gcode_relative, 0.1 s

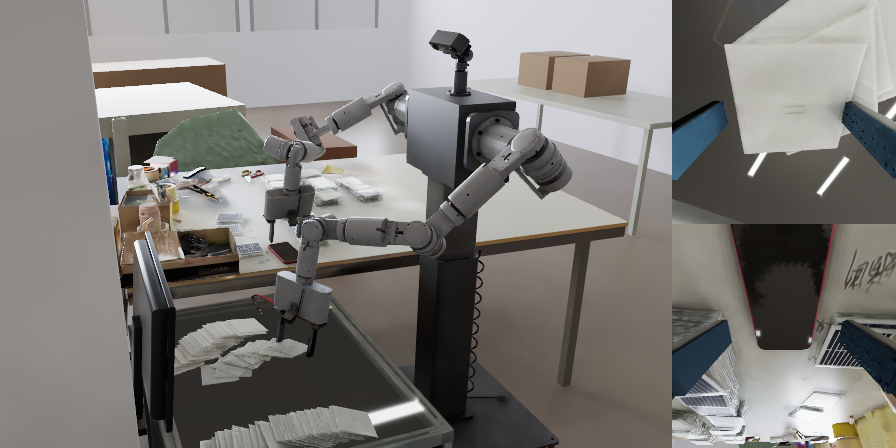R 445 -306 132, 4 -31 -95, 99 11 0, 89. L 565 200 23, 17 2 -99, 56 -82 8, 94. Camera 985 1678 921, -32 -88 -34, -94 34 0

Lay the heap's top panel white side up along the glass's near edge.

T2 G91 G1 X0.7 Y-0.4 Z-0.6 A0.0 B0.0 C0.0 S93.3
